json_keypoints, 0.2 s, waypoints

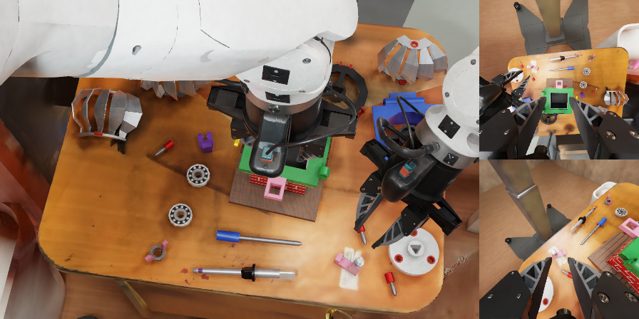R 345 -163 87, -41 42 -81, 78 62 -7, 30. L 396 -34 243, 0 -1 -100, 26 97 -1, 41. Camera 95 19 924, 39 -1 -92, -2 -100 0
{"right": {"points": [393.8, -212.7, 184.0, 325.3, -178.2, 88.4, 364.4, -146.9, 84.9]}, "left": {"points": [396.2, -33.5, 362.7, 404.3, -4.8, 242.5, 388.6, -63.7, 242.8]}}

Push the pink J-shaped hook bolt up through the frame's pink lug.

{"right": {"points": [391.1, -208.9, 181.9, 322.7, -177.5, 85.0, 360.9, -144.2, 82.1]}, "left": {"points": [396.1, -33.8, 362.7, 404.3, -4.7, 242.6, 388.5, -64.1, 242.9]}}
